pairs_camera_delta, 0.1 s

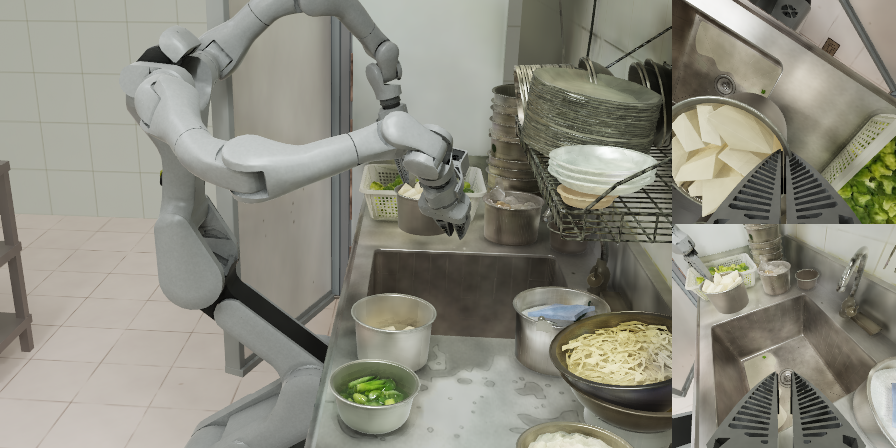R 260 17 1734, 27 45 85, 87 27 -42, 16. L 211 -110 2287, 25 90 35, -43 -22 88, 2. Camera 851, 0 -94 -34

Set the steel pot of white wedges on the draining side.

R: position x=+14 y=-37 z=+30 rotation rx=-0.9 ry=-1.8 rz=-0.7 | L: position x=+10 y=-7 z=-39 rotation rx=-0.2 ry=+11.3 rz=+3.6 grip=-2
